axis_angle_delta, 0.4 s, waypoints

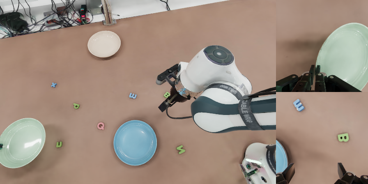R 315 -179 104, 0 17 -99, 43 -89 -15, 84. L 298 562 93, -2 -44 -90, -1 -90 44, 3. Camera 141 1 747, 38 -8 -92, -22 -98 0

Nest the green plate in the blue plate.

right position: 7.7 -2.9 -5.5; rotation: -0.66 -0.04 0.75 14.9
left position: 2.5 -14.4 0.0; rotation: 0.00 -0.56 0.83 1.8; gripper: 0.0
